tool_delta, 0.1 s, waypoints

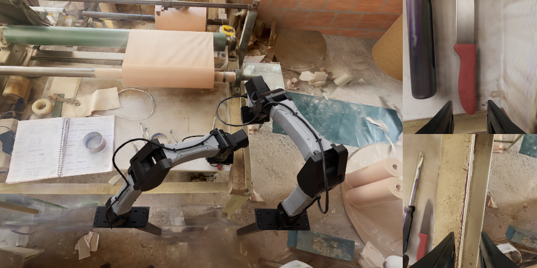R 212 757 465, -3 95 31, 100 0 9, 26. L 97 877 336, 7 98 17, 99 -6 -10, 34. Camera 927, 2 89 46, 100 -2 0

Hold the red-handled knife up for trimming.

R499500498500501500499 L500495518502502498501
